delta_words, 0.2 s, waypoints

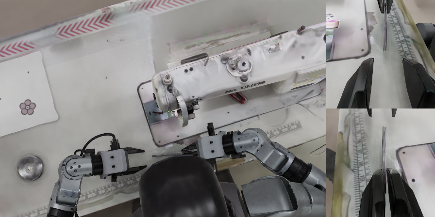R 59 859 31, -86 49 -13, -15 1 99, 4. L -54 854 10, 88 45 11, 13 -2 -99, 32. Camera 901, 0 99 16, 100 0 0

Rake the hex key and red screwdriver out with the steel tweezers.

R left 2 up 2 tipaway 0 close 4 L right 2 up 2 tipaway 1 ccw 1 close 1
